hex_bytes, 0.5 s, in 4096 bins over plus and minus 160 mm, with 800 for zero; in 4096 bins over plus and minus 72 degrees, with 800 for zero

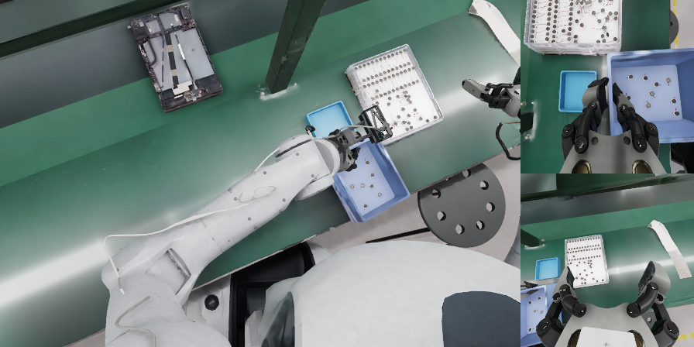R 544 639 317, -22 57 79, 96 0 27, 121. L 305 782 193, 65 68 33, 45 1 -89, 5. Camera 854, 11 98 16, 99 -11 0

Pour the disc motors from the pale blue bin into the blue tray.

8008008008008008000007FC8078077FF7FD7FDFFF
